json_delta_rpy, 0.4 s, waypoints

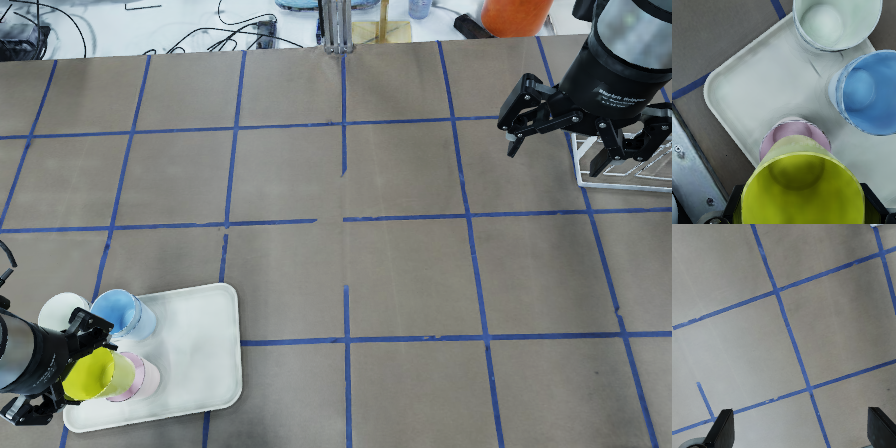R 454 -250 356, -1 3 -100, -31 -95 -2, 85. L 250 355 168, 0 0 -100, 90 -45 0, 76. Camera 181 -17 792, 42 4 -91, -1 -100 -5

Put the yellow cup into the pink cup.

{"left": {"position": {"x": 0.0, "y": -0.1, "z": -54.4}, "grip": 0.41}}
